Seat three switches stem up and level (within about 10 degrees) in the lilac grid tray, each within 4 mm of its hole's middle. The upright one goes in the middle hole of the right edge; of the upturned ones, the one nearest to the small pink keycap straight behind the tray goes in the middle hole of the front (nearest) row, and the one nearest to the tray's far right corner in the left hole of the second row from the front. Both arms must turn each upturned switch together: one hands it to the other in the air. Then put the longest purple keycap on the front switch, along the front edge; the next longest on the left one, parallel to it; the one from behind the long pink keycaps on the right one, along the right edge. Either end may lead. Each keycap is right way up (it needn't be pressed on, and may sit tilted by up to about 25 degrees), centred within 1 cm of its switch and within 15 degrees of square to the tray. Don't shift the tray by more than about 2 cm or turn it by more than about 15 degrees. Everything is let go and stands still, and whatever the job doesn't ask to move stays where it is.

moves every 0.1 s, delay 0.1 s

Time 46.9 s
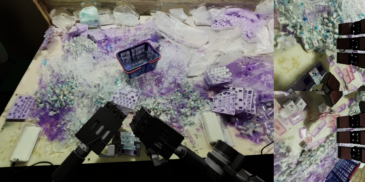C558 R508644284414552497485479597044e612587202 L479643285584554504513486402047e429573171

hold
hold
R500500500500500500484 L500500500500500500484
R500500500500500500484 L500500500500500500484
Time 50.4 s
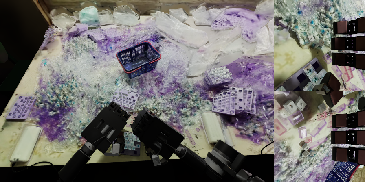C558 R508644284414552497485479597027e612587202 L483644286584554504513486402031e424576173

L502501501
L503500501
L503500501
L502501501e494503502
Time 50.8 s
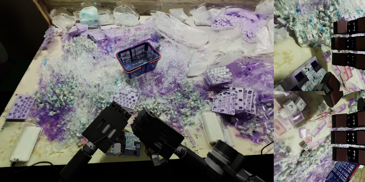C558 R508644284414552497485479597027e612587202 L484644287584554504513486402031e425576174

Le493504501
L501501500
L500502500
L500502500
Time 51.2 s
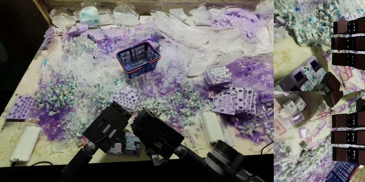C558 R508644284414552497485479597027e612587202 L485645287584554504513486402031e423577174

L500502500
L500503500
L500503501
L500502501
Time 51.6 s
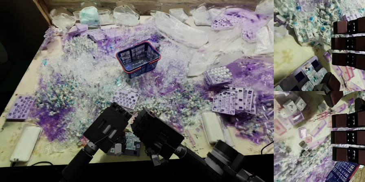C558 R508644284414552497485479597027e612587202 L485646287584554504513486402031e423577175

L500502500
hold
L500501500
L500502500
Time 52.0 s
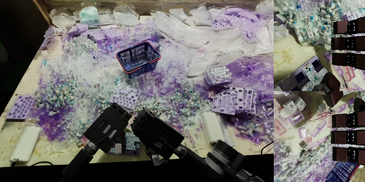C558 R508644284414552497485479597027e612587202 L485647287584554504513486402031e423577175

hold
L500501501
L500502501
hold
